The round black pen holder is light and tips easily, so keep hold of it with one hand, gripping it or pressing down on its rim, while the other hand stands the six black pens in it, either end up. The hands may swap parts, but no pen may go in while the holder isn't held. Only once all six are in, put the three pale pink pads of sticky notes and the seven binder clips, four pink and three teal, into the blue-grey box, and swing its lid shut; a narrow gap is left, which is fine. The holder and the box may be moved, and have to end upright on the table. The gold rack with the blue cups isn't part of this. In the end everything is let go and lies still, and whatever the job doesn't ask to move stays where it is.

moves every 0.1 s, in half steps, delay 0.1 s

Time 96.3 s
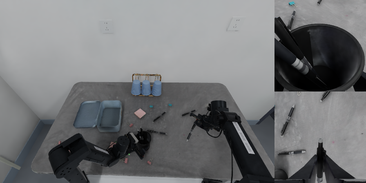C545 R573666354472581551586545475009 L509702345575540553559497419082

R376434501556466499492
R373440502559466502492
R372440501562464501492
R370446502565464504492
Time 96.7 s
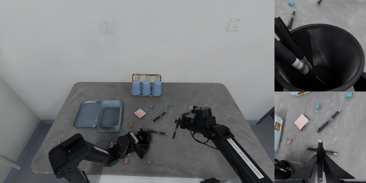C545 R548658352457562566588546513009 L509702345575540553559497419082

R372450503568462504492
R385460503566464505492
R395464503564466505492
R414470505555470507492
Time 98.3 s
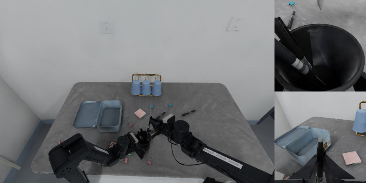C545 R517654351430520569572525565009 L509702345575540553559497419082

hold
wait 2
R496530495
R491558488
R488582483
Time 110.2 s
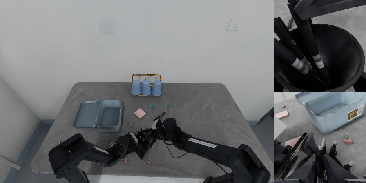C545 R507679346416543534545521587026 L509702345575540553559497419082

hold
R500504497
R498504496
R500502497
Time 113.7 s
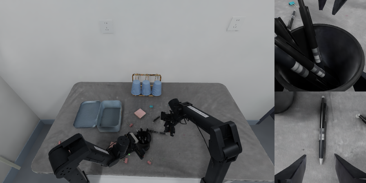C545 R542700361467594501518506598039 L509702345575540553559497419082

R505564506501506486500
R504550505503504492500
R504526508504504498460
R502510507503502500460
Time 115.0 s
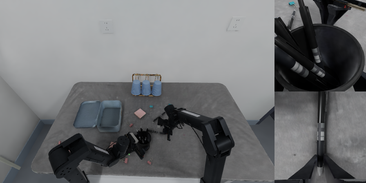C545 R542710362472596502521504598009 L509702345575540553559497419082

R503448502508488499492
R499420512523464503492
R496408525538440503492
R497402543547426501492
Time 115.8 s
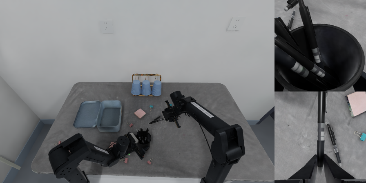C545 R544679377466590527457460581009 L509702345575540553559497419082

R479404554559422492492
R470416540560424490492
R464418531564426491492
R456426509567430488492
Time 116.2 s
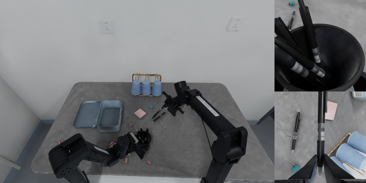C545 R541665386457581540426443535009 L509702345575540553559497419082

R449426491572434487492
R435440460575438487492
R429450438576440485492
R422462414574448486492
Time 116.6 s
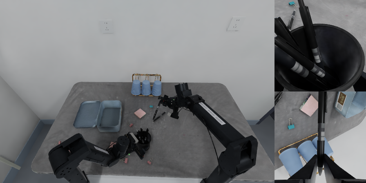C545 R531656379445565553418447479009 L509702345575540553559497419082

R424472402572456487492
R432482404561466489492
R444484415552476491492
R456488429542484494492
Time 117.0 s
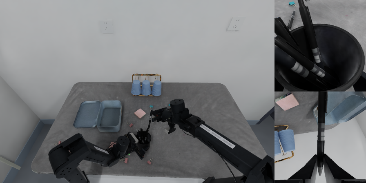C545 R518656360436549559424468444009 L509702345575540553559497419082

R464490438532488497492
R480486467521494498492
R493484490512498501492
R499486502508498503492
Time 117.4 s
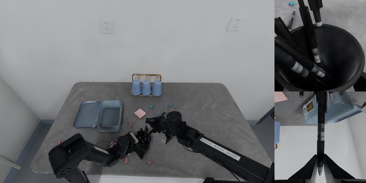C545 R514656353434543562426478436009 L509702345575540553559497419082

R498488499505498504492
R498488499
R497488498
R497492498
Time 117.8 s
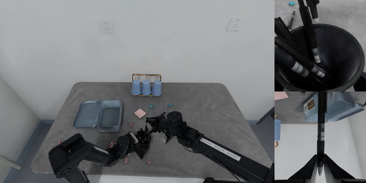C545 R514655353434542562426478436009 L509702345575540553559497419082

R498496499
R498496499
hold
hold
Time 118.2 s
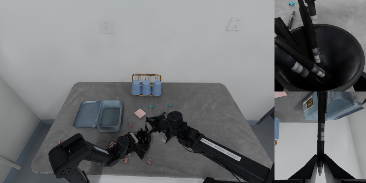C545 R514655353433541562427478435008 L509702345575540553559497419082

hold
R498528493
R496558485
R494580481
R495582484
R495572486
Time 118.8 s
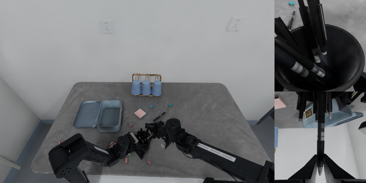C545 R513669349433542561428479434008 L509702345575540553559497419082

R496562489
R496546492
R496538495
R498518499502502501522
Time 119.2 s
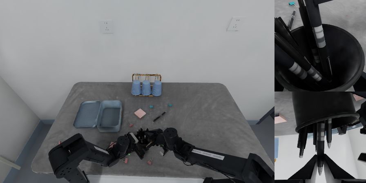C545 R512680346433542561428479434008 L509702345575540553559497419082

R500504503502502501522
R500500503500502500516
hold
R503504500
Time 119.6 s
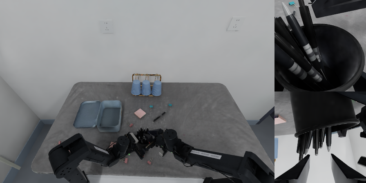C545 R512680346432541561428479434029 L509702345575540553559497419082

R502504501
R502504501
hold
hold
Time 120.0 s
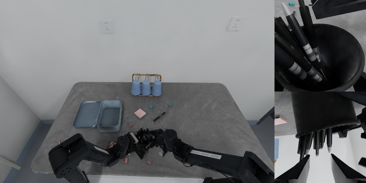C545 R512680346433541562427479435029 L509702345575540553559497419082

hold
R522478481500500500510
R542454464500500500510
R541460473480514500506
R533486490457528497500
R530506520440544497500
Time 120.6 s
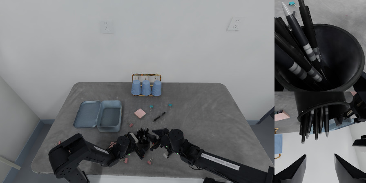C545 R518672342437547562423472443039 L509702345575540553559497419082

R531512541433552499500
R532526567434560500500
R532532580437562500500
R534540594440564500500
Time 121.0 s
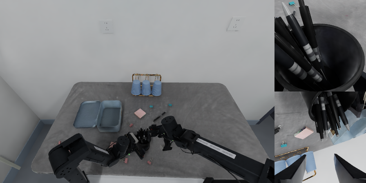C545 R522673355460571558410458488039 L509702345575540553559497419082

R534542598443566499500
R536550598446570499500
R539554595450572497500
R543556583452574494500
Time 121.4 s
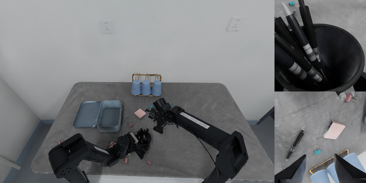C545 R527680376483588544416464541039 L509702345575540553559497419082

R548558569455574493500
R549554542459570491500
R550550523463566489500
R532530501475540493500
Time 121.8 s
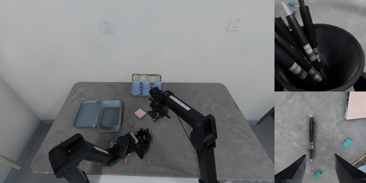C545 R534688389504597525443481580039 L509702345575540553559497419082

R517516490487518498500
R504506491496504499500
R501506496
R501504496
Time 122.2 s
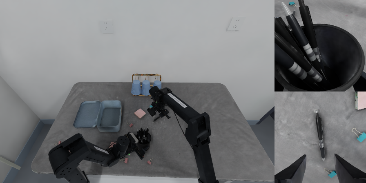C545 R536690388508598521449486585039 L509702345575540553559497419082

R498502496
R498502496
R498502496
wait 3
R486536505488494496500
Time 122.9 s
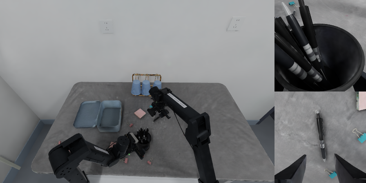C545 R536690388508598520449487585039 L509702345575540553559497419082

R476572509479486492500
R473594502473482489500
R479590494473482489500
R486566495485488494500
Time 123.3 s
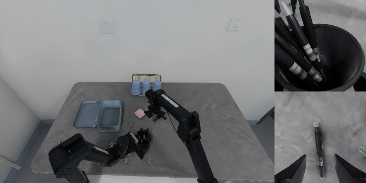C545 R531704390511599507442500582039 L509702345575540553559497419082

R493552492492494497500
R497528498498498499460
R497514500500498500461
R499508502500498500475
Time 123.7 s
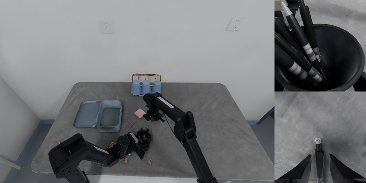C545 R530710389512599505441503580009 L509702345575540553559497419082

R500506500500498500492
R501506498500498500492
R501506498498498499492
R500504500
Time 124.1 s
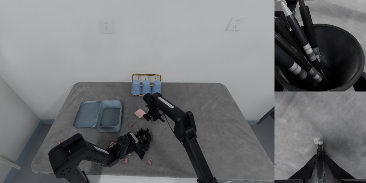C545 R530710389512599505440503580009 L509702345575540553559497419082

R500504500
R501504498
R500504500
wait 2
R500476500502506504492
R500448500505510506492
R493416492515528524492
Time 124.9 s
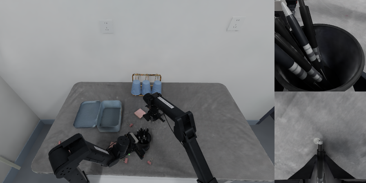C545 R530709388512599504441504581009 L509702345575540553559497419082

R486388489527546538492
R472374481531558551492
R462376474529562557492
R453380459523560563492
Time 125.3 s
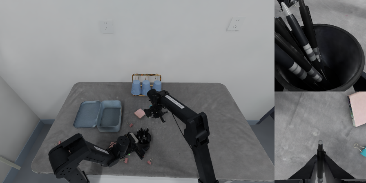C545 R527689382490598519471479593009 L509702345575540553559497419082

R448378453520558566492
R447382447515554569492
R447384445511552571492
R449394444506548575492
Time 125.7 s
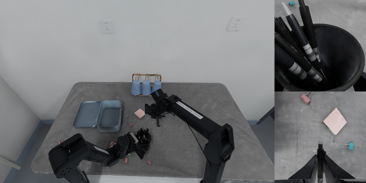C545 R519671370463586536513467593009 L509702345575540553559497419082

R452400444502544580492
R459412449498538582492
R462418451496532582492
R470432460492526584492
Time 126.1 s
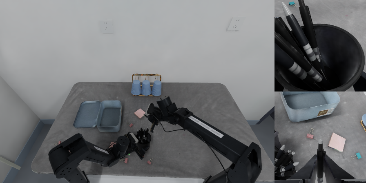C545 R511659358438564546547484587009 L509702345575540553559497419082

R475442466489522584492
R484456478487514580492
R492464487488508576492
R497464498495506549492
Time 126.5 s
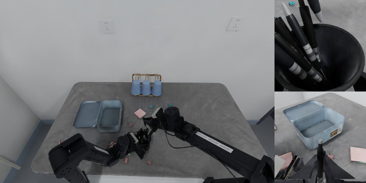C545 R509658352420537547556518581009 L509702345575540553559497419082

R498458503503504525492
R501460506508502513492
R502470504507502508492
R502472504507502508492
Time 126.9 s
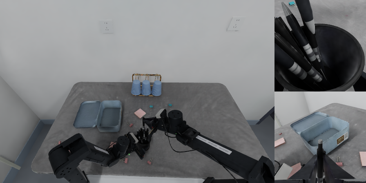C545 R508657352417531547554524581009 L509702345575540553559497419082

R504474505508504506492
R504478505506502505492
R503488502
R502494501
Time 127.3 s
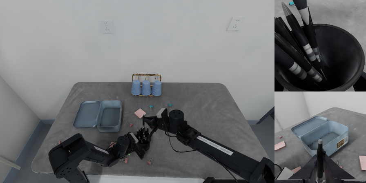C545 R509654352417527548554523581009 L509702345575540553559497419082

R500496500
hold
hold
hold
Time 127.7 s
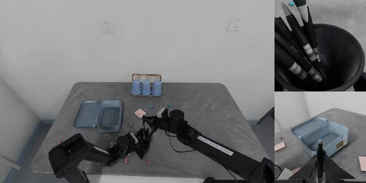C545 R509653352417527548554523581008 L509702345575540553559497419082

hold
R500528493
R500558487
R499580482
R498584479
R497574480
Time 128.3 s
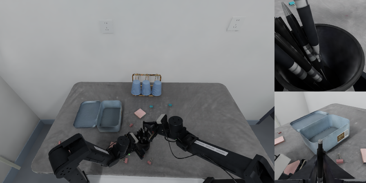C545 R509668349417528548554523581008 L509702345575540553559497419082

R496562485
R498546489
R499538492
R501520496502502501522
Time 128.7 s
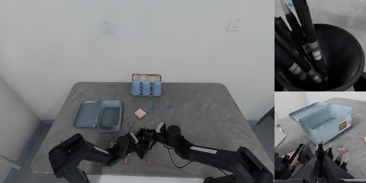C545 R509678346416527548554523581008 L509702345575540553559497419082

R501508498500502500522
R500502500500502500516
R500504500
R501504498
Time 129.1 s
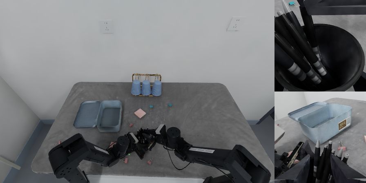C545 R509678346417526549555523581029 L509702345575540553559497419082

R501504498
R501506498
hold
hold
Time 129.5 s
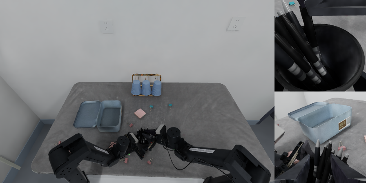C545 R509679346417526549555523580029 L509702345575540553559497419082

hold
hold
R524480485500500500520 L500500500500500500518
R547460471500500500520 L500500500500500500518
R557464488487512490511 L500500500500500500513
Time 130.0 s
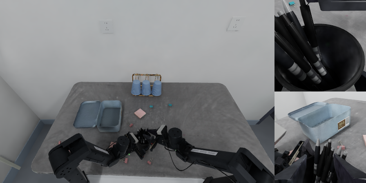C545 R513674344417525551556523580047 L509702345575540553559497419097

R554484508470524480500
R562508557461536473500 L476486482
R574522594456544472500 L451472463
R575534612458544473500 L439468459492494504500
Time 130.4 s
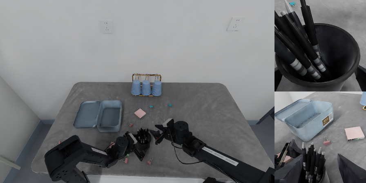C545 R524671354433546559573528562048 L505698342575539553559497419099

R571536614461540475500 L437476460484488511500
R567540616466538479500 L433492466469476521500
R567540616467538480500 L427504470457466530500
R569542615468540479500 L417508480453460532495
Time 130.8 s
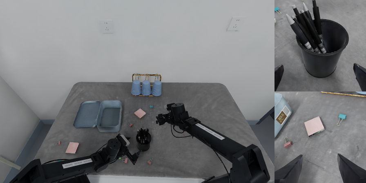C545 R536678378457567560590527534048 L494694336564553555569492428099

R570542613468540479500 L411508485453460532495
R572546607468540479500 L407510490453460532500
R574548601467542477500 L408510493453460532500
R570548586468542476500 L406508494454460531500
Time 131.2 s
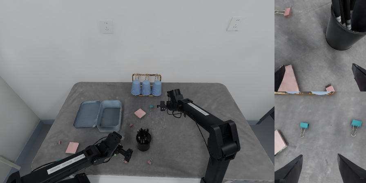C545 R547685401482582555598518505048 L477694334538579549586489451095

R568546569470540477500 L408506493454460531500
R560542550471534478500 L421502488458466526500
R555538537474530481500 L431498485463470522500
R536526512481518488500 L458498489478482513500
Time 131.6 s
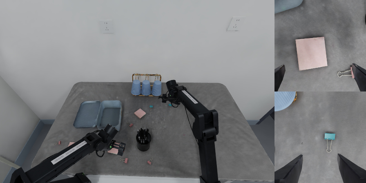C545 R557691416504590543598505481048 L461696333511594531597497475095

R519516494489510494500 L485496494491494506500
R508506493495504496500 L500496497
R504504498 L502494501
R502504497 L502494501
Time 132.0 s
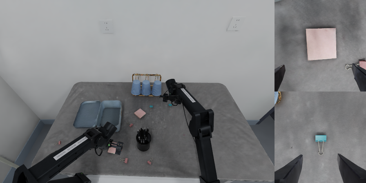C545 R559692416508591540597502478048 L459696332508596527597499478095

R504506495 L503494500
R502506497 L500496500
R501504498
hold
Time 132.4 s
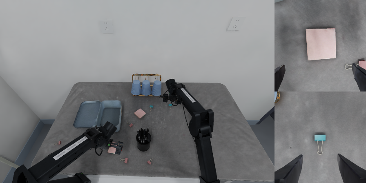C545 R559693415508592539597501477048 L459695332508596527597498478095

hold
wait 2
L507534510492498501500
L514568521483496502500
L518582526480496503500
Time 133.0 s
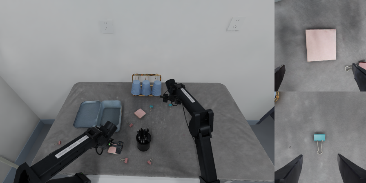C545 R559693415509592539597501477048 L460701334506597522598498479095

L512580524483496502500
L509564522492498501500
L505552516
L504528508500502500460
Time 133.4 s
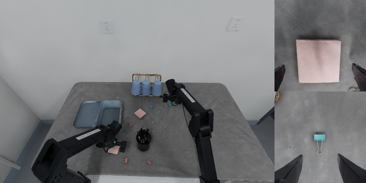C545 R559693415509592539597501477048 L462713338504599515598498482095

L502512501500502500460
L500506497500502500460
L498506496500502500460
L498506496499502502460
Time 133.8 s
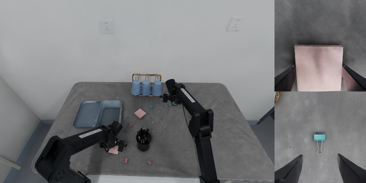C545 R559693415509592539597501477048 L462714338505599516598498482063

L498506496499502502460
L498504496
L498504496
L498504496
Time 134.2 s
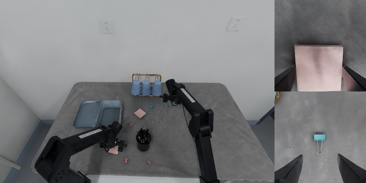C545 R559693415509592539597501477048 L462714338505599516598498481063

L498504496
L500504497
L500504497
L500502497
hold
L500504497
L498504496
L498502499
hold
L498474499497494500490
L498444499497488500490
L493408522498464499490
L489386547500442497490
L480392573498432499490
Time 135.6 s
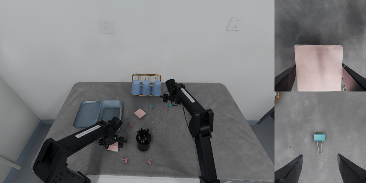C545 R559693415509592539597501477048 L462700343503599515600497499063

L470406585496432502490
L464430603498434503490
L460446613498434503490
L458476619499434504490
